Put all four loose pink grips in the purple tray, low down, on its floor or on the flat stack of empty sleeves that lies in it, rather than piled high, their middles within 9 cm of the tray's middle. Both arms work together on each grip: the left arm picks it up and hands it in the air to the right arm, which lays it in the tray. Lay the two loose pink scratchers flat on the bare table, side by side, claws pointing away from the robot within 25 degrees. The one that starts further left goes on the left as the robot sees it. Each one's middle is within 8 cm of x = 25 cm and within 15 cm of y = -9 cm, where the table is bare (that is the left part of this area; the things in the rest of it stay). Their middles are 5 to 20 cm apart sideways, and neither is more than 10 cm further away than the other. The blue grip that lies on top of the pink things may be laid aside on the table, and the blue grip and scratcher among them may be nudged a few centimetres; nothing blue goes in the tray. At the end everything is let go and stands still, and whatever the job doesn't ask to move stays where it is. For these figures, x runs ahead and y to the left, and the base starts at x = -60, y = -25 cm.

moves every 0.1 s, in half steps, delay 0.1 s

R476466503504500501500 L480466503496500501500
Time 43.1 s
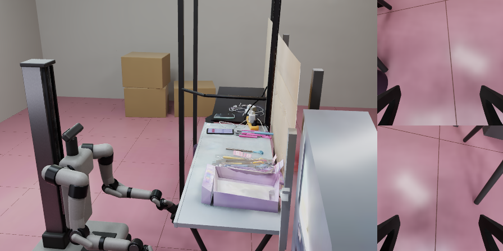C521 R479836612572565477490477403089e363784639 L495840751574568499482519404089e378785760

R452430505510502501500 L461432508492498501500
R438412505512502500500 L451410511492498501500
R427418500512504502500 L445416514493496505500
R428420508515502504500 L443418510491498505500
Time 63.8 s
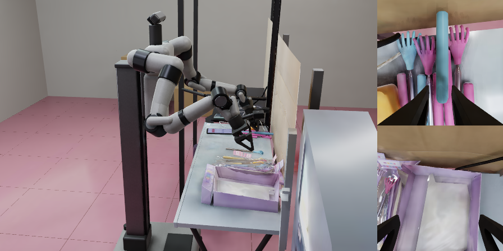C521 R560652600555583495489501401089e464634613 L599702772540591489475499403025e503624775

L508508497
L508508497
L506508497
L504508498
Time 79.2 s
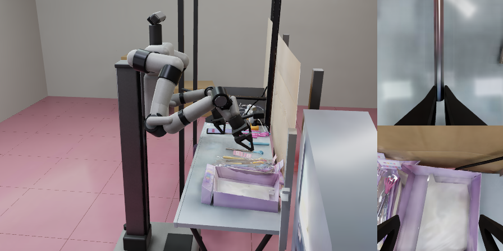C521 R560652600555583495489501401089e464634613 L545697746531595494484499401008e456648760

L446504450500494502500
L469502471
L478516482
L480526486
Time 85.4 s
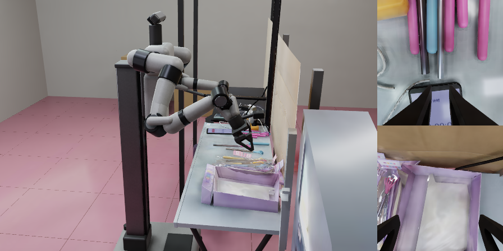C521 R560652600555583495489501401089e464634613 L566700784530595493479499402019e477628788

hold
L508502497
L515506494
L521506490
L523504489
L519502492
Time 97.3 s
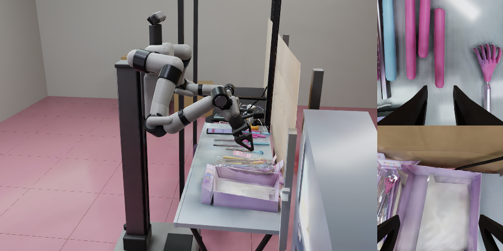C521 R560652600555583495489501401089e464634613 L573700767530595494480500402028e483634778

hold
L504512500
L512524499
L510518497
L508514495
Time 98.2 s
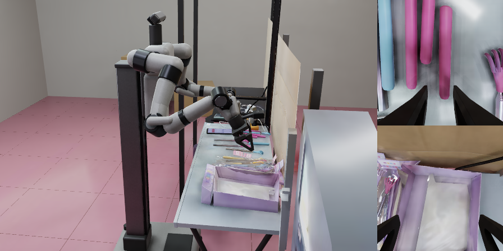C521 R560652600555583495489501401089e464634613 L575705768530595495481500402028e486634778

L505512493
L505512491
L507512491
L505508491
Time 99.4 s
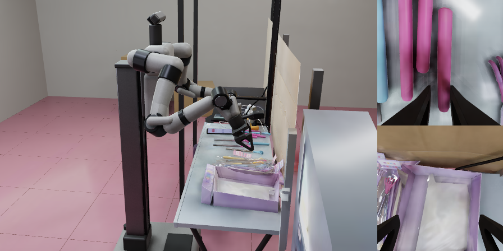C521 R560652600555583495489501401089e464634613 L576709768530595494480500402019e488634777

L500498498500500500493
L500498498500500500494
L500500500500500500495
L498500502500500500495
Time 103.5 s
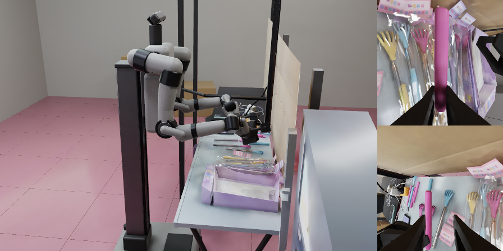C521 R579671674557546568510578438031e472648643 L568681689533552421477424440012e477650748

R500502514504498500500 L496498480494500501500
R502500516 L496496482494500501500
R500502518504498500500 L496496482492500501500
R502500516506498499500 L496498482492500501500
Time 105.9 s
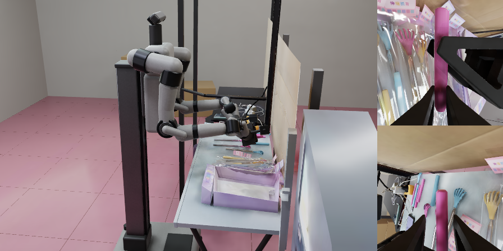C521 R580677686556543571511581443031e473648645 L567680684533547418477420445012e476650747

hold
R502498498498500498495
R502498498498500498495
R500498498498500498492
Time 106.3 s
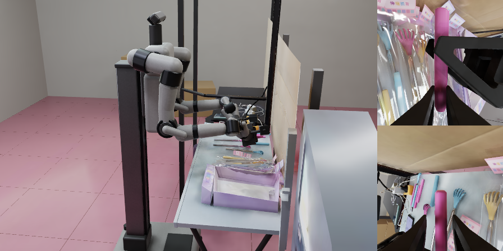C521 R580677686556543571511581442028e473648645 L567680684533547418477420445012e476650747

R500498498498500500492
R500498500500500500492
R500498500500500500492
R500498498500500500493
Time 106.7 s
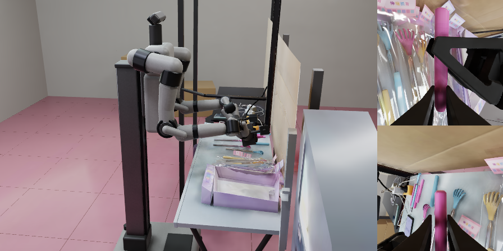C521 R580678686556543571511581442016e473648645 L567680684533547418477420445012e476650747

R500498500500500500494
R500498500500500500495
R500496500500500500495
R500496500500500500495
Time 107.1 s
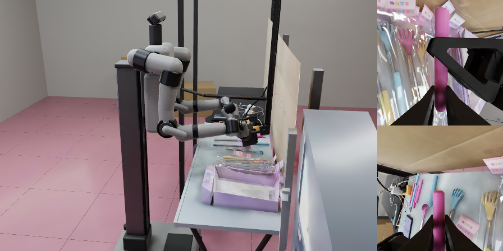C521 R580678686556544570511580441011e473648645 L567680684533547418477420445012e476650747

R502496500500500498506
hold
hold
hold
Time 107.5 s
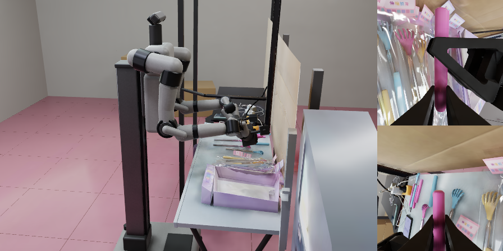C521 R580678685556544570511580441011e473648645 L567680684533547418477420445012e476650747

hold
L500500500500500500514
L500500500500500500511
L500500500500500500506
R500502498
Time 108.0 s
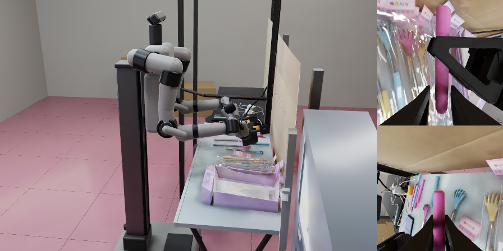C521 R580677686556543571512580442011e473648645 L568680684533547418476420445023e476650747

R500502496
R500502498
R495502476494502503500 L499486526
R491500457490504505500 L500470552
R491500455490504505500 L500468556
R488500445489506505500 L500484554510502501500
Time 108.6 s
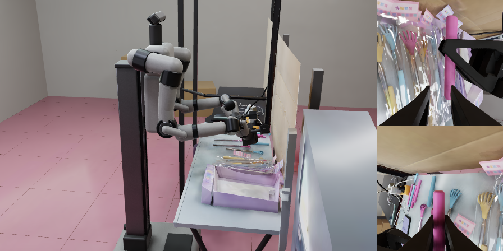C521 R580676682557546568511578439012e473648644 L568676690533546417477419446023e476650748

R483500436485506508500 L500496558516502500500
R484498431485508508500 L507498562518500498500e509488541
R483502439485506508500 L507502564520502500500e511484547
R481500442485506508500 L508510574524502501500
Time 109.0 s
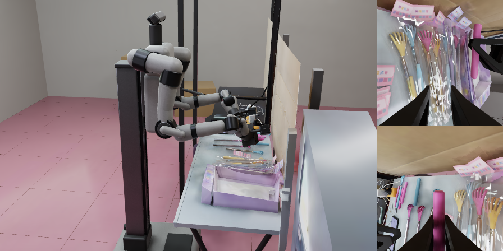C521 R578675670558554561505572431012e472648642 L568676700532553421477424440023e476649753

R483502434485506508500e494500501 L511510581528500501500
R487502459491504505500 L505506548518500500500
R488502461490504503500 L505506550518500500500
R485500451489504505500 L505510566522500500500e507478547
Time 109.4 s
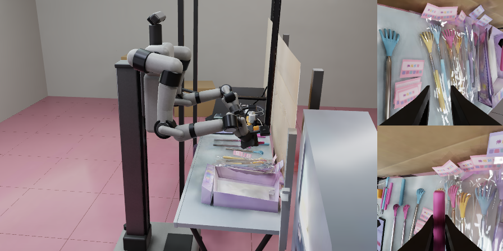C521 R576675659558561553500565424012e471648641 L569678712532563429477432430023e478646760

R483502434485508508500 L509512583528500499500e510470557
R489502451489506505500 L509508559518500500500
R489500459489504505500 L508508557518500500500
R484502445487504508500 L509510567522500500500
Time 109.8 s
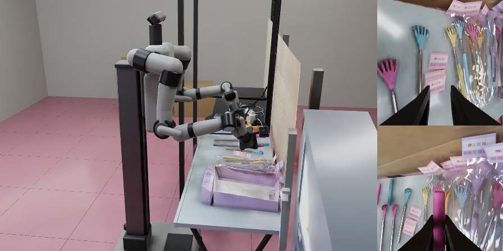C521 R574676650558567546495559420012e471648640 L570681723531572438477443421023e480642768

R484498429483508506500 L511512583526500499500
R491496455488504503500e502498502 L508504555518500500500
R489500459489504505500e504498504 L508504553516500500500
R488500447485506506500 L509508567522500500500e509466541
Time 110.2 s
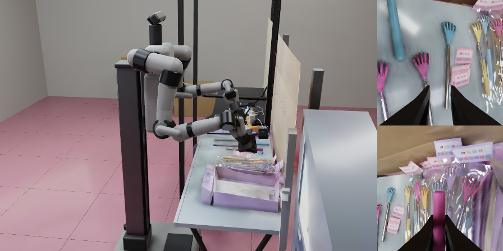C521 R571676640557573538491551415012e470647638 L571683735531580448477453415023e481638774

R484502429481508506500 L509512583526500499500e509460547
R487502451487506506500 L508504555518500500500
R487506451485504508500 L508504551518500500500
R484506443483502508500 L507508566522500500500
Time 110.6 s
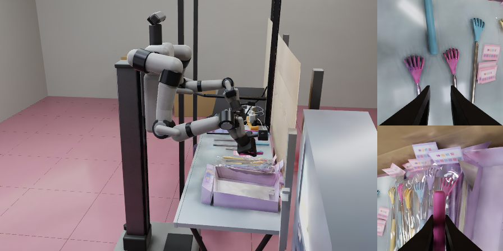C521 R570676631556578529486543411012e470646635 L572686747531586460478465409023e482633781

R482508430481504508500 L509512580526500501500
R484508447487504508500e499494488 L508504551516502500500
R485512451487502508500e499494488 L509502549516502498500
R484512447485502508500 L509506565522500500500
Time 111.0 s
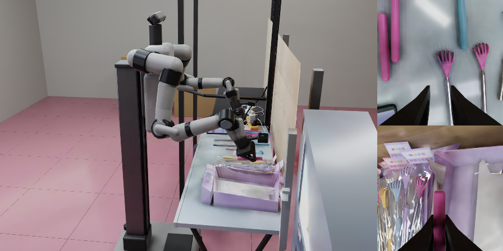C521 R567678620553583519483532407012e469645631 L573688759530591472478478405023e483629785

R481512434481504508500 L509510580526500501500
R485510451487504508500 L509502549516500498500e510470521
R484512447485504508500 L511504541514500498500
R483514439483504508500 L511512545516500500500
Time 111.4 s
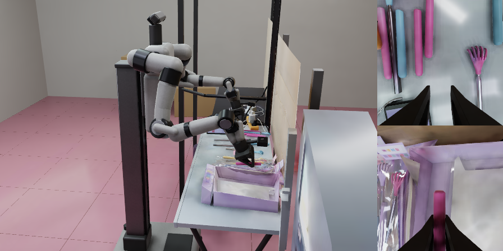C521 R564680611549587510480522404011e468643627 L574691770530594483478490403023e485624788

R483516437481504508500 L511512549518500500500
R487510459487502506500 L509504531512500499500
R490506467490502505500 L511506511
R489508469490502505500 L510514503
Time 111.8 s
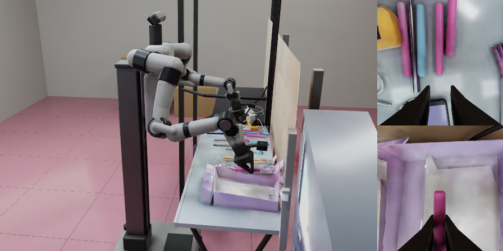C521 R562682601546589500478511403012e467641623 L575694777530595492478499402023e487622789

R491510471490502505500 L510514499
R492508479492502503500 L509508493
R492508481494502503500 L510506495
R492506481494500503500 L510506497
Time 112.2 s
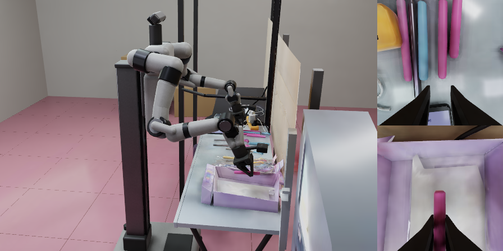C521 R561683597544590495477506403012e466640621 L576698778529595493478500402023e488622788

R490508481494502505500 L510506497
R490508483494502505500e500500502 L510506495
R493508487494500505500 L508504495
R495506494 L506500497
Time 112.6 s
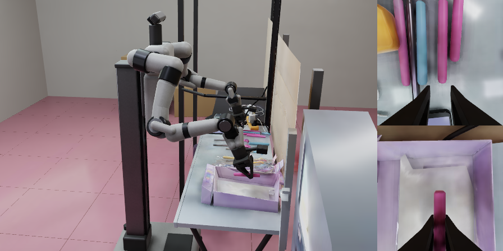C521 R560684593543590491476502403012e466639620 L577700777529595493478500402023e489622787

R494506501 L506496497
R494504499 L506494499
R496504498 L506494497
R496504496 L504496498
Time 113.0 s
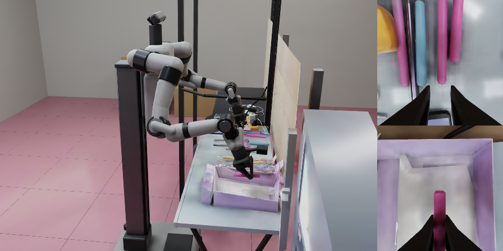C521 R560684593543590491476501403012e466639620 L577700777529595493478500402023e489623787

R496504498 L504496498
hold
hold
hold
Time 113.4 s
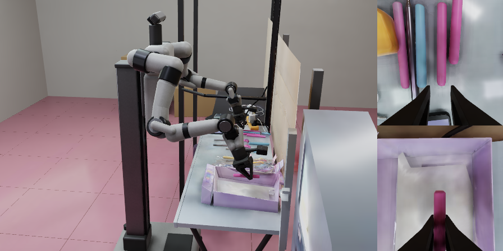C521 R560685592542590490476501403012e466639620 L577700777530595493478500402023e489623787

hold
R498514500502500502500 L502510498
R498530500502500504500 L505522493
R500542500501500506500 L507526493
R504538500501500506500 L508518495
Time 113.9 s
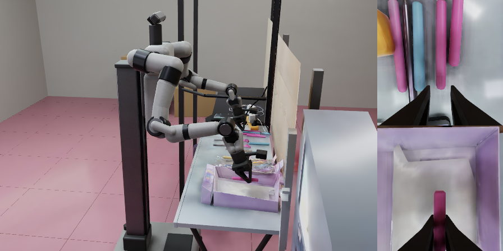C521 R558690593539592492476501403012e466639620 L578703776529595493478500403023e490623786

R506526497 L508510499
R508518495 L508510499
R506518497 L506510497
R504516500 L506508499
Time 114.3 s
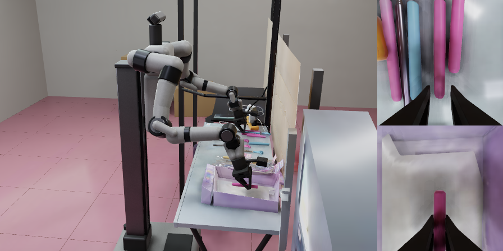C521 R558697593537593492476501403012e467639620 L579706776530595493478500402023e492624784

R504508498 L506504499
R504508498 L506504499
R504510500 L504506498
R504510500 L502506500
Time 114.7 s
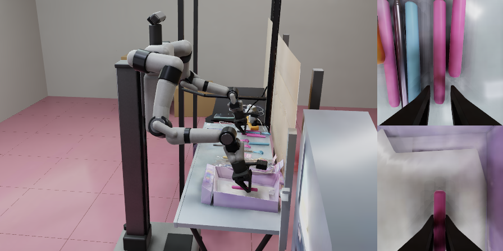C521 R558700593537593492476501403012e467639620 L580708776530595493478500402023e493624783

R504506500 L502506500
R504506500 L504504500
R506502499
R504500502
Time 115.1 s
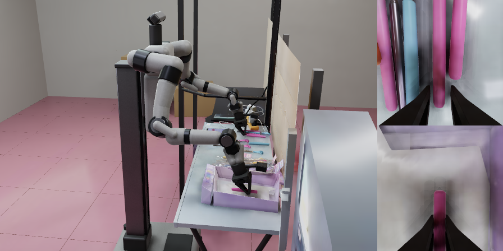C521 R558702593537593492476501403012e467639620 L580709776530595493478500402023e493625783

R506496499500500498514
R506494499500500498509
R506494501
R506494501
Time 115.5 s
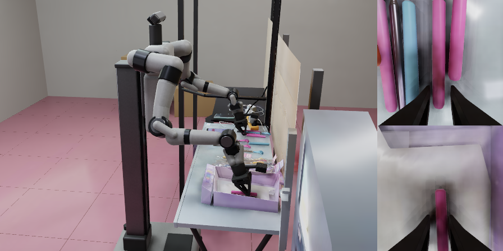C521 R558702593537593492476501403021e467639620 L580709776530595493478500402023e493625783

R504496500
R504496500
L500498502500502500495
L500498500500502500495
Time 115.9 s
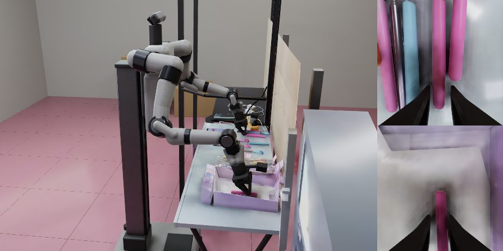C521 R559702592537592492476501403021e468639620 L580709775530595493478500403021e493625783

L500498502500500500492
L500498502500500500493
L498498504500500500494
L500498502500500500495
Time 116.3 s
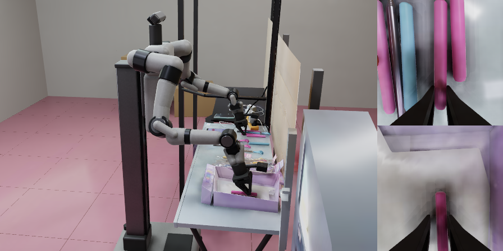C521 R559702592537592492476501403021e468639620 L580709775530595492477499403012e493625782

L500500500500500500495
L500498500500500500495
L500498500500500500506
hold
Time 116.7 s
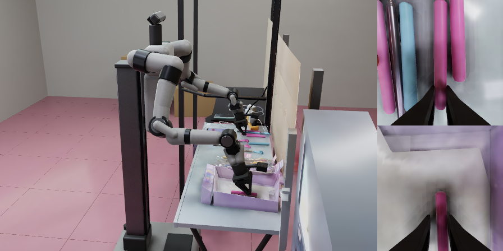C521 R559702592537592492476501403021e468639620 L580709775530595492477499403012e493625782

hold
hold
R498468498500500496500 L500480500
R498434498497500490500 L500460500
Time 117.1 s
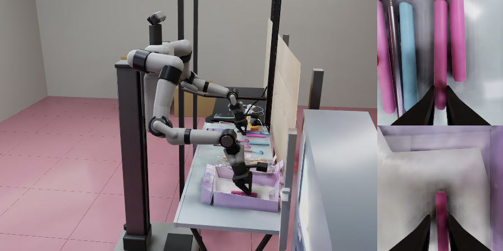C521 R559701593538592492476501403021e467639620 L580709775530595492477499403012e493624783

R502402502496502484500 L497426494
R499396508496502484500 L495406490
R502424536509500487500 L492434463490500501500
R508450553517498490500 L484472443480500502500
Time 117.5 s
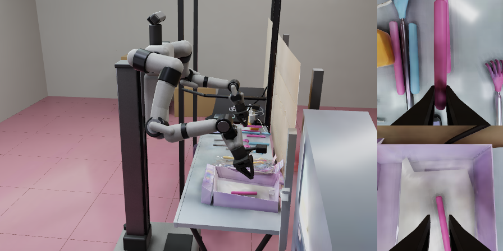C521 R561682595548587490477502403021e464641621 L581693772531594490477497403012e491623786

R505474544515498494500 L481496454482500504500
R509480543517498494505 L482498446482500502500
R510486551522498496505 L489490433480498500500
R515486565526496495500 L487490423478498500500
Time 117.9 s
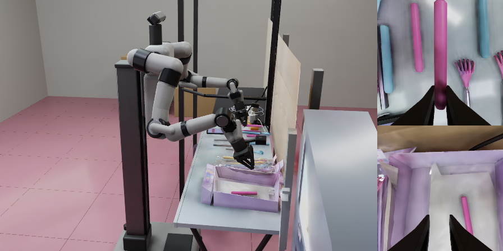C521 R563677605551586501479514403023e466643626 L579690762530593478477485404012e489625785

R513486541516496496500 L486498449486500502500
R513488545515496494505 L487498453486500502500
R515490563521496494505 L489492441482500500500
R518490576526494495500 L487490423478500500500
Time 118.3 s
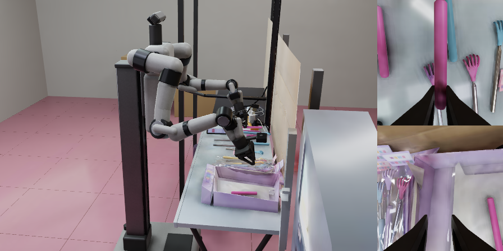C521 R565676614554583512480526406028e468645631 L577689750531589467477473406012e487630781

R512494553518494498500 L489496451486498502500
R512492551518494496500 L489494453486498500500
R513494561520494496500 L489490441482500500500
R513494579524494495500 L485490421476500501500
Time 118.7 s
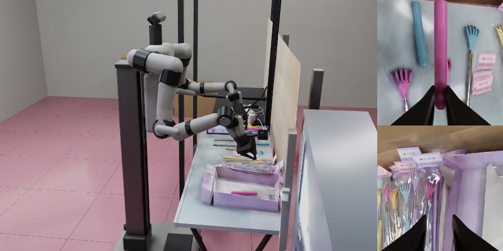C521 R569674625556579524484538409029e471646636 L575687738531584456477462410012e486635776

R506498554518496498500 L490494449486500500500e491524469
R505496550516494496500 L488496447486500502500
R507500564520492496500 L489492437482500500500
R509500582525488493500 L488488425476500501500
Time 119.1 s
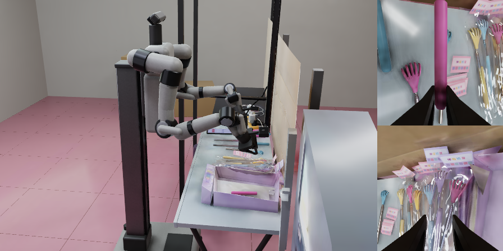C521 R571673636557574535489549413029e473647641 L574686726531578446477451416012e484639771

R505500550517494494500 L488494449484500500500
R503500546516496496500 L490494447484500500500
R507498564520494496500 L491490437480500500500
R511496581523490493500 L487486419476500501500
